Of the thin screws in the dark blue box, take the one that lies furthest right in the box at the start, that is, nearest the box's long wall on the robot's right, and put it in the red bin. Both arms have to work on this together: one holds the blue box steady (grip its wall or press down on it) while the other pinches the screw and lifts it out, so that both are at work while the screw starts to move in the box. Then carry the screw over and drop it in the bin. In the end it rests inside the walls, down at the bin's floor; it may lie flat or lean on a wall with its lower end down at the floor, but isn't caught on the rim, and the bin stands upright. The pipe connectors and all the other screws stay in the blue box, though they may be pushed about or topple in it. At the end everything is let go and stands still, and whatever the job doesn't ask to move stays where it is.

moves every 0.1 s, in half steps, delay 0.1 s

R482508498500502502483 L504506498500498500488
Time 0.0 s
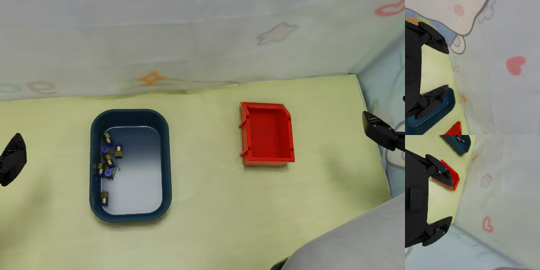C570 R611656320471559575593498538093e612646201 L440654298510557581599502487093e467646181

R464514494498502504483 L511512495498498500487
R435526489495502508469 L521522492498496498477
R419534488495504510476 L525528488496494498482
R395540482493504513468 L534534485496494496477e531494473
R386542479491504513478e461496472 L536536485496494496484
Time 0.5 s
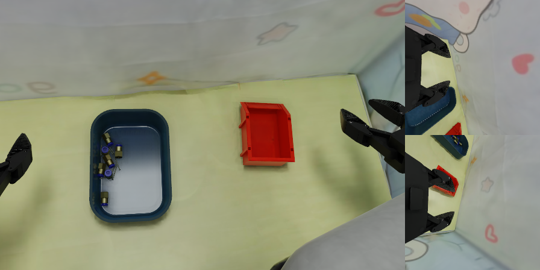C570 R596663318471560574594504534057e605647198 L444659296506559581600501492066e473646178

R380538478491502513469e482492474 L538538484494494495477
R382538474491502511478 L540536486494494495484
R384534474491500511469 L542534486494496495477
R380532470489498511478 L542534484492496497483e515488473
R383530468487496509486 L542534484492496497489e507486473
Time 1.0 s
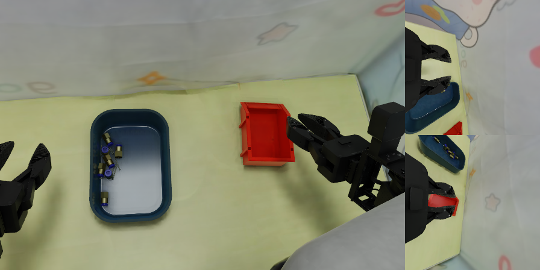C570 R568671313467563571594515530014e599646194 L453668292503562578600498498035e480644172

R381528468487494507500 L542534482492496497500
R382522470487494505500 L540534482492496497500
R380522470487492505500 L544532484490498497500
R382520470486490503500 L542534484490498497500e499494488
R380522470484490502500 L542532486490498497500e497492488
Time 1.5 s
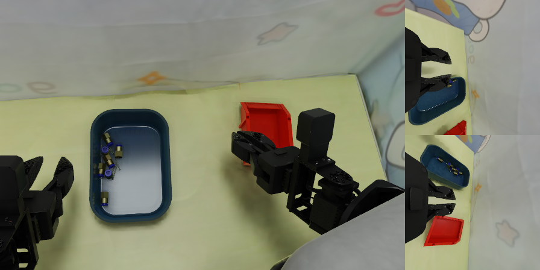C570 R539678305462570560592522532009e596648200 L462676289502568574600496502032e484642168

R384522474484490498500 L536536483490498499500
R384528472482488496500 L538536486490498499500
R384530474480486494500e485512595 L536542483488498497500
R386536475481484492500e484506603 L534542485488498497500
R398540480481484490500 L527540487490496499500e496498498
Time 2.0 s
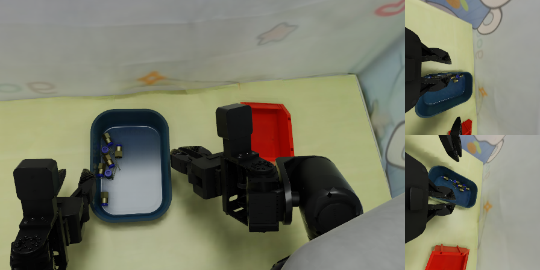C570 R510686297459580544590525537009e592650219 L470686285500575567600495505032e485641167

R407542481481486488500 L527538491492496499500e492498497
R421534486485488490500 L517534488492498501500
R433528487489488491500 L517530490492500499500
R457520492493492493500e492484563 L513520493
R470512495496494496500 L506512497
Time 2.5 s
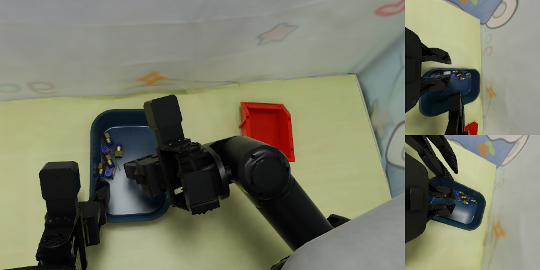C570 R492694293462588528588524542009e587649238 L475694282500579562600495507032e485641167

R490508501 L502504500e488500499
L502504498e486500501
R496496500 L496502498
R496496500
R496498500
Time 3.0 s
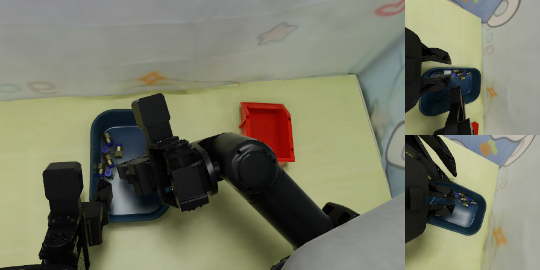C570 R492696293464589528588523543009e586648242 L475694283499578562600495507032e484641167

R496498500
hold
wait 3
R497500506498498500500 L500508500498498500500
R493502509498496498500 L498516500
R493514509498492500500 L500526502
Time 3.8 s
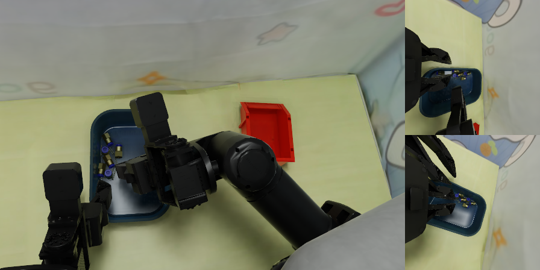C570 R491696294464589526587523544009e586647244 L475696282499579561600496508032e483641166

R491524505496490500500e521484550 L502534502e475494491
R502536504496488498500e526480557 L502538496498500500489e467494489
R505542509498484496500 L494536495498500502489
R503542506496484496500 L498524498500500502482
R503540508496486496500 L502518496500500500487
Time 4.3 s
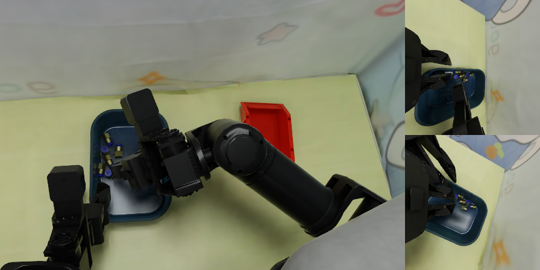C570 R488703294460590518581525553009e588643254 L475703283498579562600496508020e479640165

R503534506496488498500e510476545 L502510498500502500481e468496497
R502530504496490498500e512476543 L502506498498502500487e462498500
R509526509500492496500 L496502500500500502493
R507520507
R508514505500498498500 L498504500e476498502
